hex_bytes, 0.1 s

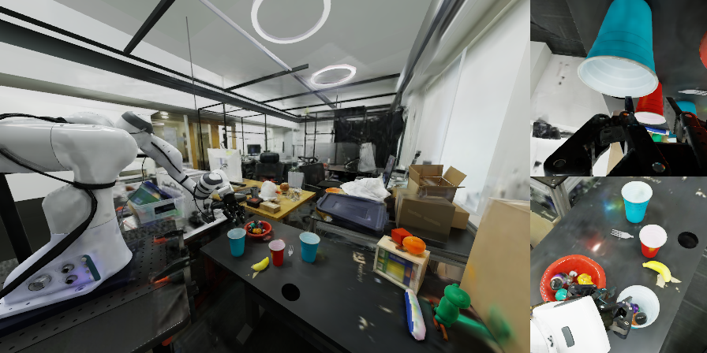R -139 407 727, 47 70 -54, 63 15 76, 37. Camera 559, 0 21 98, 100 1 0

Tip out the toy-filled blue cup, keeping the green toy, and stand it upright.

820808855800800800949
